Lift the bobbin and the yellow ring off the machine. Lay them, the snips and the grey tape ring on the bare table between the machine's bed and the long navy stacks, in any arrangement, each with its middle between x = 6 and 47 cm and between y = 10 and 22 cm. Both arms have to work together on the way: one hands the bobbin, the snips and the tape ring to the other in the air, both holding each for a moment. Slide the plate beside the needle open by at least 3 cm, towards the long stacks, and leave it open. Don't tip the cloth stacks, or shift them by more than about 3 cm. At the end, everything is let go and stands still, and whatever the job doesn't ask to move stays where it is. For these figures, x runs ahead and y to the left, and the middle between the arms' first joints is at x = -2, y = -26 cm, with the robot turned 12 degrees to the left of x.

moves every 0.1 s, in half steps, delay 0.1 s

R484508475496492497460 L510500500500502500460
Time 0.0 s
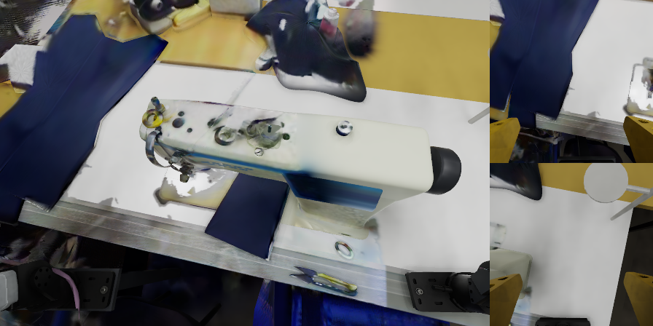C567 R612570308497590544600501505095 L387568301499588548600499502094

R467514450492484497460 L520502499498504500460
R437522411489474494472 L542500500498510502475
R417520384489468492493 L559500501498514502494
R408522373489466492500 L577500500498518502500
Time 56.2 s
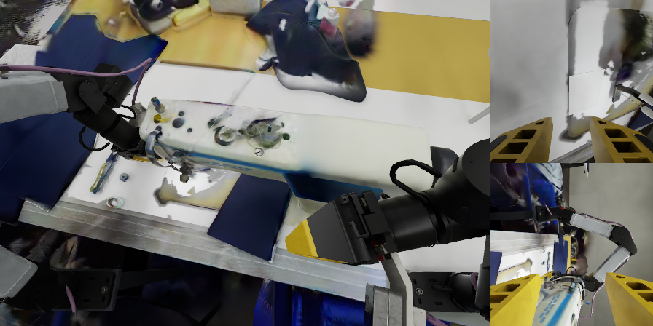C567 R511578252405522478477403500060 L440636306541590486589457488033

hold
hold
hold
hold
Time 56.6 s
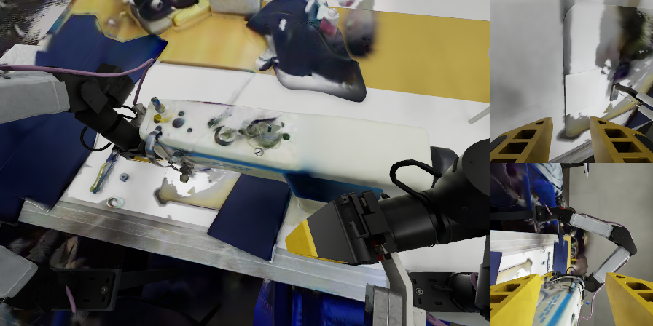C567 R511578252405522478477403500060 L441636306542590485589456488033

L512508498500500500466
L525516498500500500466
L535528497502500500487
L537536498
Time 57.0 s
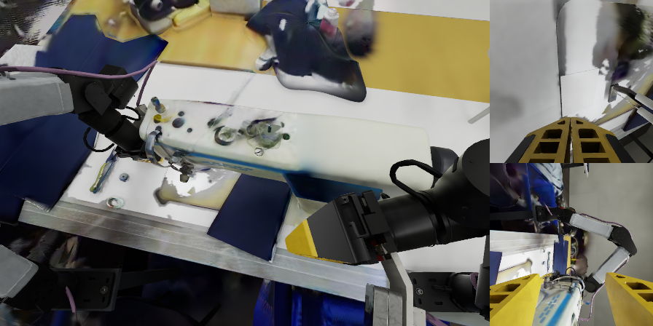C567 R511578252405522478477403500060 L443637305542590484589456487000

L527540498
L515544496
L504550499
L500556500
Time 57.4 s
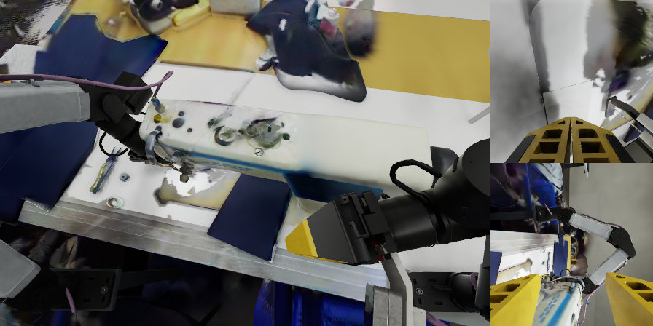C567 R511578252405522478477403500060 L447642305541590484589456487000

L496554499
L492556499
L474556498
L458554498499500508500
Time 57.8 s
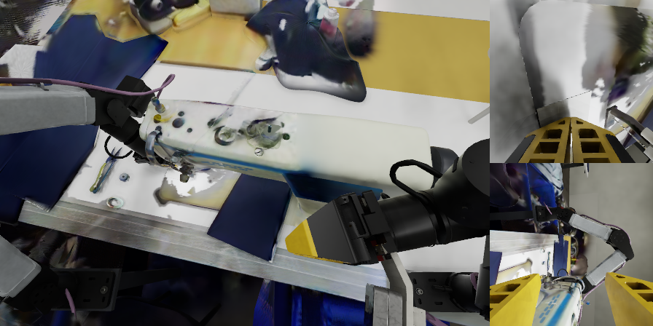C567 R511578252405522478477403500060 L449644306546587485587452488000

L438554498500500512500
L421554502500502516500
L402554505501500520500
L394554506501502522500
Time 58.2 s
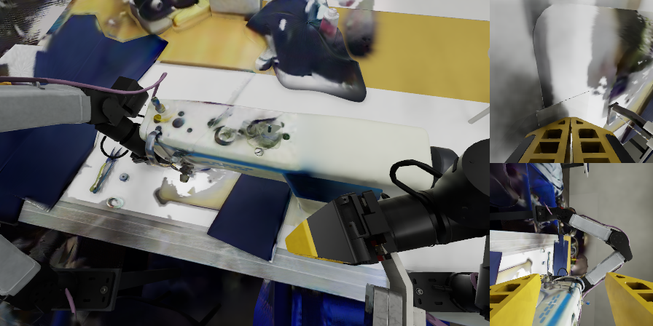C567 R511578252405522478477403500060 L447644306551584484584447489000

L400554505503504523500
L410554504502506525500
L425554501504506525500
L432554498502506527500
